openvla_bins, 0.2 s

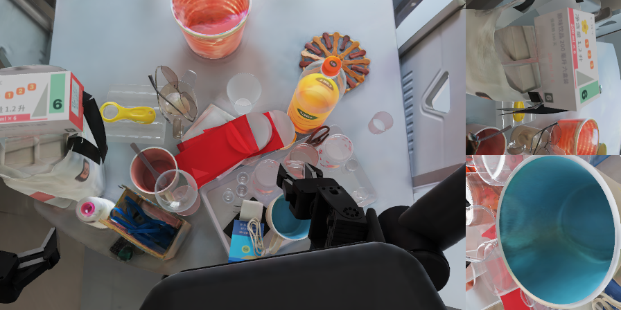R 120 32 788, -23 -44 87, -97 3 -24, 42. L -326 105 634, 9 -63 77, 99 11 -3, 107. Camera 898, 0 -23 -97

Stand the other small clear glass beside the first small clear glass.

128 127 128 128 128 128 80 128 128 128 128 128 128 255
